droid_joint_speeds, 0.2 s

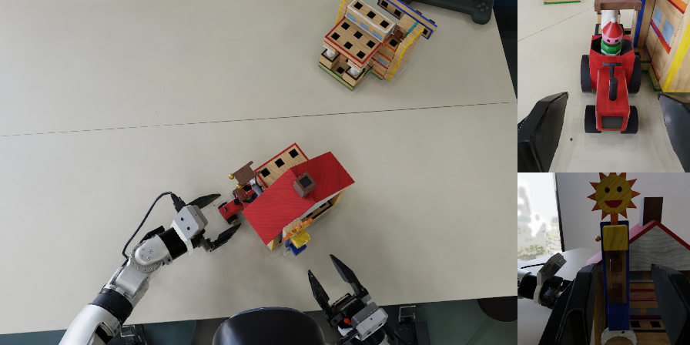R joints 40 -51 29 -36 10 -46 -13, 158 -97 172, 84 48 27, 50 -87 -1, 39. L joints -23 54 -46 5 -46 -13 -26, 294 59 36, 50 -83 -25, -86 -52 0, 67. Camera 69 12 950, 31 -2 -95, -8 -100 0

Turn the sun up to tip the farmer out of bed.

[0.07, -0.01, -0.01, 0.08, -0.02, -0.14, 0.01, 0.52, 0.00, 0.00, 0.00, 0.00, 0.00, 0.00, 0.00, 0.18]
